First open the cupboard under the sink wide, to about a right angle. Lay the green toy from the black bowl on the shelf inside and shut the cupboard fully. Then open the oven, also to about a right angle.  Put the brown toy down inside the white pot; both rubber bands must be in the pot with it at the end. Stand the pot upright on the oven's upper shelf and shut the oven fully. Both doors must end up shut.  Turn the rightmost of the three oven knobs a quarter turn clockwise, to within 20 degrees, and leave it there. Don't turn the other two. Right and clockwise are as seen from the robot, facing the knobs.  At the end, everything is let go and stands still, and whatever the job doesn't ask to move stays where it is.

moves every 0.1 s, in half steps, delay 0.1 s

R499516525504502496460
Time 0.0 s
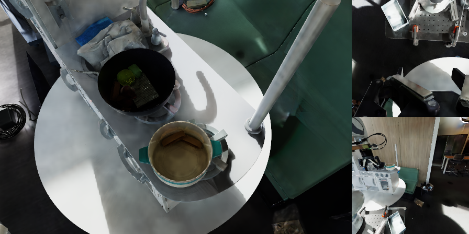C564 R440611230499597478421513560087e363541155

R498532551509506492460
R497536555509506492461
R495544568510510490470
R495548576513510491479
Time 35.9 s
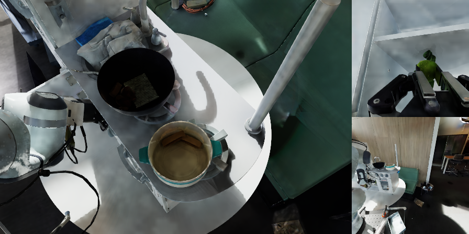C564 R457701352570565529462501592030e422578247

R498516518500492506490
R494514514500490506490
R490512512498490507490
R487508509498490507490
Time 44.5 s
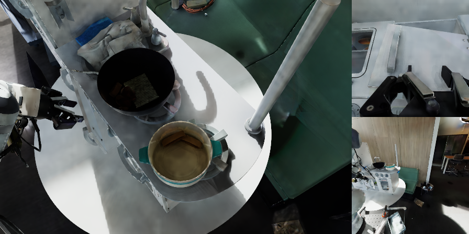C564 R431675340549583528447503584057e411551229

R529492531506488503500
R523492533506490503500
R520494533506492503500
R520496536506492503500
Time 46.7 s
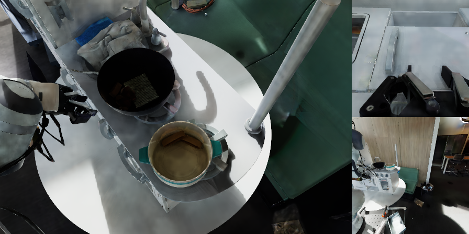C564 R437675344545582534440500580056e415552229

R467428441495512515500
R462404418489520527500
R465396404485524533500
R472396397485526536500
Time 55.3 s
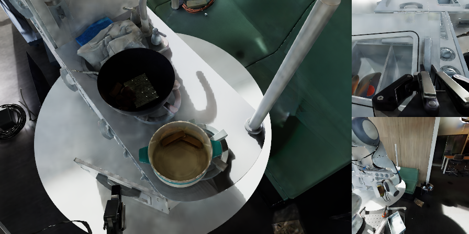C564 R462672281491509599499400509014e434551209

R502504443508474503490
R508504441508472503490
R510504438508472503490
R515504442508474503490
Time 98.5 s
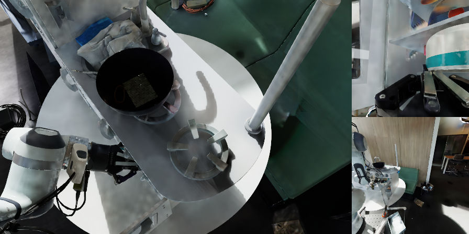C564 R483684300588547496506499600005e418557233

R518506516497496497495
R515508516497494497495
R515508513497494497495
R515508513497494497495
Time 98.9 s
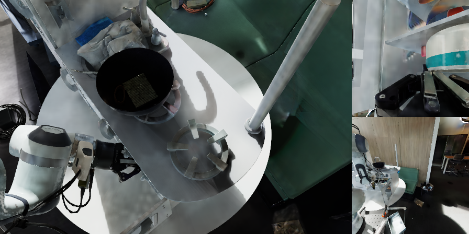C564 R485686301588547495506499600005e419559234

R512504510497496497495
R508502509497496497495
R505502506497496497495
R503502503497494497495
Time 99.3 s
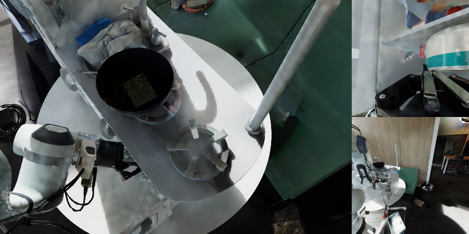C564 R486686302588547495506499600005e420560234

R501502501497494497495
R501502501497494497495
hold
hold
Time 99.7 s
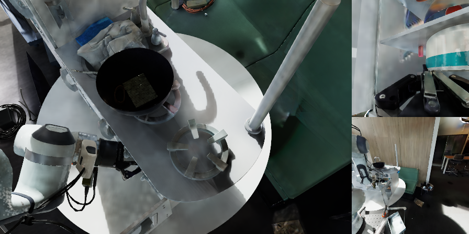C564 R487686303589546497504499600005e420560235

R497504497
R497504497
R496504496
R496504496
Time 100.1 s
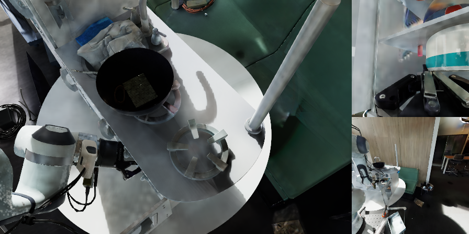C564 R487686303589545497503500600005e420560235

R496504496
R496504496
R496504496
R496504496500502500527
R496504496500502500527
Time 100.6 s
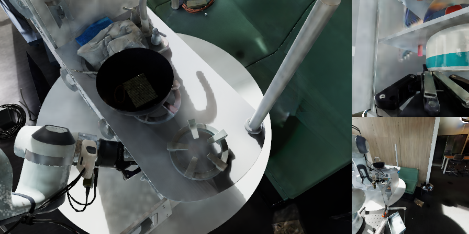C564 R487686303589545497503500600007e420560235

R496502496500502500525
R499500501501502501516
R497500503503500503507
R496500504
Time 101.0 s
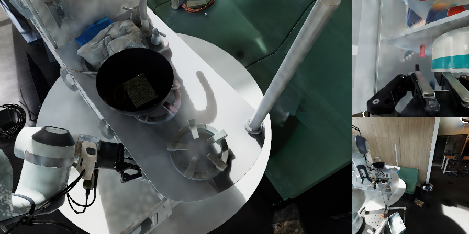C564 R487686302589545497503501600032e420560235

R496500504
R496500504
R497500503
R497500503
R497500503
R497500503
R497500503
R497500503
R484482504
R472464505
R445452505
R422440505
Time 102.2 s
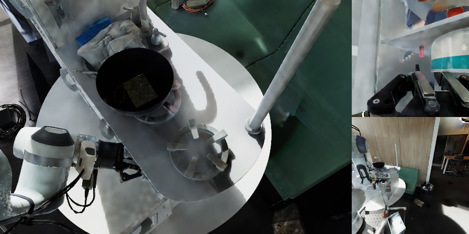C564 R485687303589546497503501600031e418559235

R415430503
R414420493497498500500
R419412480492496500500
R427410472489494500500
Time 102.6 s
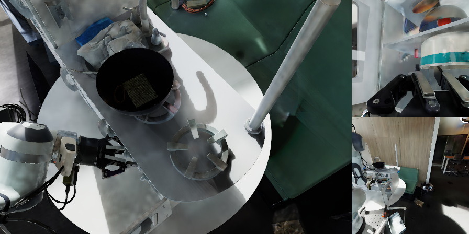C564 R471683305587549499501501600031e413555232

R449408457480486505500
R468406445471478510500
R488410435467470517500
R502414429465468522500
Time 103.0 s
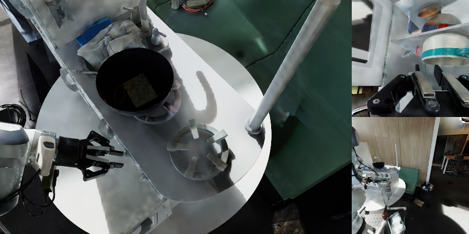C564 R463676301584554501490513599031e408547225

R509416425465466522500
R508418424465466522500
R507422425464466520500
R505422427464464520500
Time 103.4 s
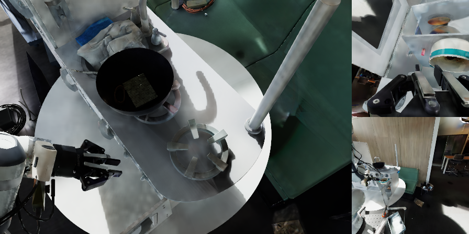C564 R464669292575566504470528591031e403539211

R509426428465464519500
R511428430467464520500
R515434428468462519500
R516438427468460519500
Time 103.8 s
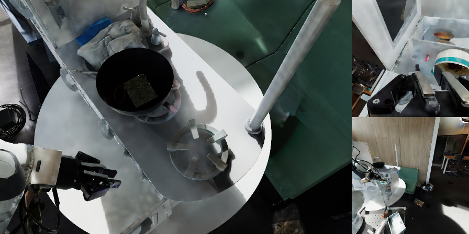C564 R464664284565576505450538578031e397535200

R521444426470460517500
R524448426471458519500
R526454426473456518500
R528460427475456518500
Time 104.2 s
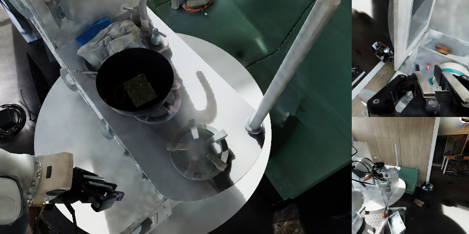C564 R467660274554584504431542559031e393533191

R533466427475454518500
R533472427478454518500
R535478432480452519500
R533482433480452519500
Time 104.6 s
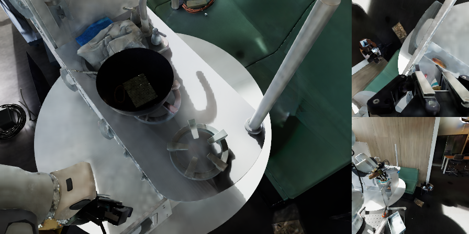C564 R473658264544590504415539536031e392532185

R533484436481452521500
R535486437481450521500
R535488437481450521500
R533490436481450521500
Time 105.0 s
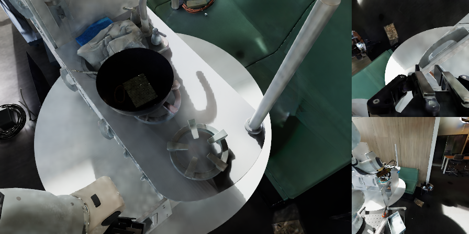C564 R479659255532595505406532511031e394532181

R535508437479452522500
R534524440479452522500
R527520461482466516500
R518544481487478509500
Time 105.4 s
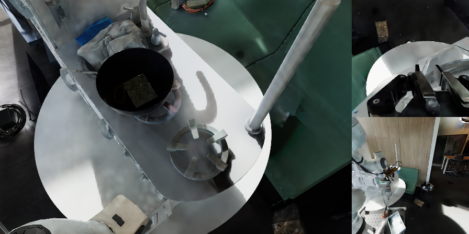C564 R484663245522597503403522487031e397532181

R509562497491488505500
R504580504494492503500
R507564507499494501500
R491550514499496496500
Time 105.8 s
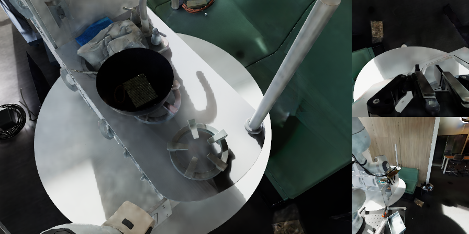C564 R484672243520598500404520481031e402533187

R475532523502496490500
R454514538503496483500
R435502550505498479500
R426494564508498476500
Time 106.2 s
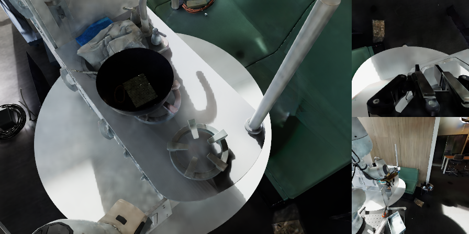C564 R479678247526596499406525477031e405534192

R424488571509498475500
R437488556508500479500
R445494549506502480500
R456490550506502478500
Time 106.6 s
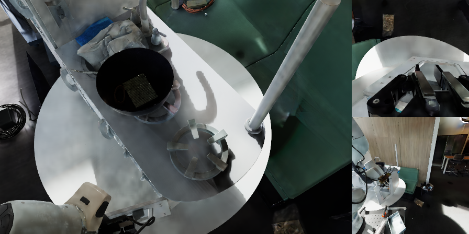C564 R468678257536593504410536475031e403534193

R468486563509500472500
R475484576508500468500
R489482582508500468500
R500482585509500469500
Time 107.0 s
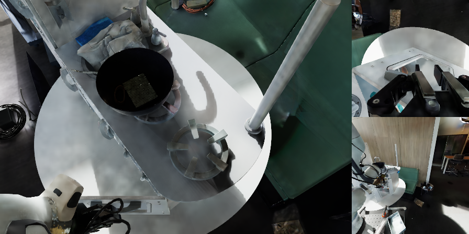C564 R460679265546589509415546475031e402534196

R513482592511500468500
R521484595511500468500
R528486597512500469500
R532486596512500472500
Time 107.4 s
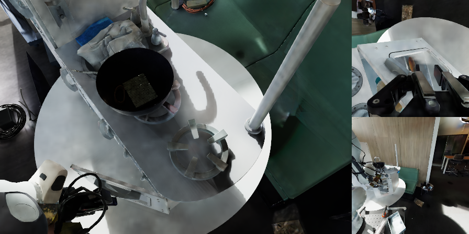C564 R458678276556582513422557475031e402536202

R532486575511500476500
R535484566509500480500
R535482558509502483500
R537480554509502483500
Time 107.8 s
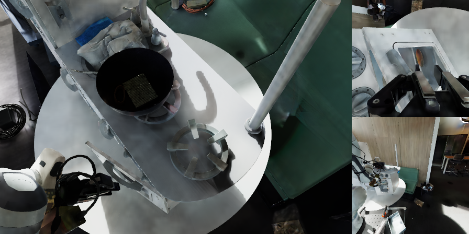C564 R460679284560578517426563476031e403537208

R532480546508502485500
R530480543508502485500
R527480540509502486500
R528480539509502486500
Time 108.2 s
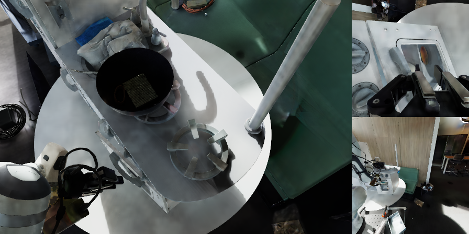C564 R462679288563576518428565476031e404539211

R527480538509502486500
R528478539507502488500
R524478535507502488500
R523478530506502489500
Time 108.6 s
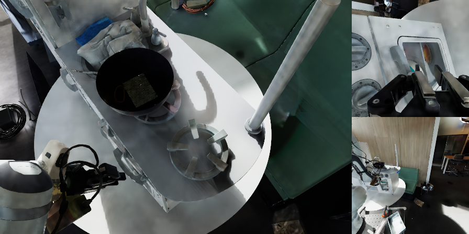C564 R463679290564574519429567477031e404539212

R519478526506502489500
R518478522506502489500
R518478522506502489500
R516478520505502490500
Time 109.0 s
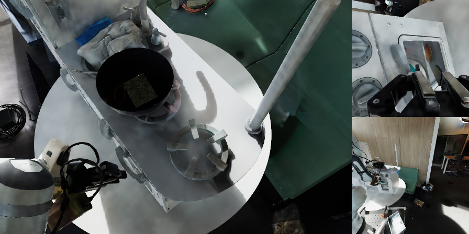C564 R464679291565573520430568477031e404540213

R515480519504502493500
R511486512
R512486510
R512486510
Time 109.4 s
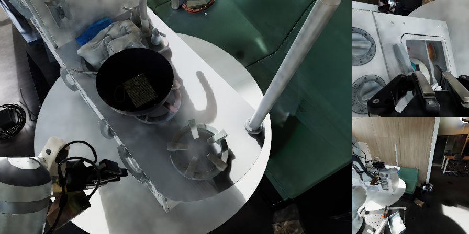C564 R464678292567572520431569479031e404540213

R512486510
R511482506496492490512
R510476499491484484512
R510468490482474475510
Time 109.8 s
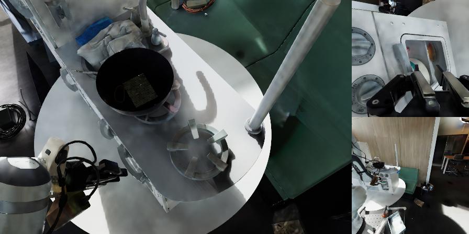C564 R464679291567571520433570476043e404540213

R512458486477468470500
R511452479471464467500
R507446472470462465500
R504444466469462466500
